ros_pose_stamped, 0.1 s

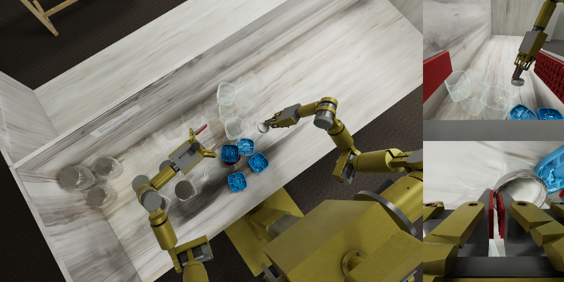R 463 -240 86, 30 35 -89, -36 90 23, 3. L 526 40 305, 15 -97 -17, -99 -16 1, 82. Camera 333 186 1257, 18 -12 -98, -57 -82 0
right_pose: {position: {x: 0.4629, y: -0.2399, z: 0.0858}, orientation: {x: -0.160, y: 0.958, z: 0.152, w: 0.184}}
right_gripper: {position: 0.0034}
left_pose: {position: {x: 0.5264, y: 0.0405, z: 0.3053}, orientation: {x: 0.583, y: -0.493, z: 0.488, w: 0.422}}
left_gripper: {position: 0.0818}

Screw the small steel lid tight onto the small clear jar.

right_pose: {position: {x: 0.4436, y: -0.1937, z: 0.1190}, orientation: {x: -0.108, y: 0.935, z: 0.294, w: 0.169}}
right_gripper: {position: 0.0000}
left_pose: {position: {x: 0.5263, y: 0.0409, z: 0.3051}, orientation: {x: 0.585, y: -0.491, z: 0.489, w: 0.422}}
left_gripper: {position: 0.0827}
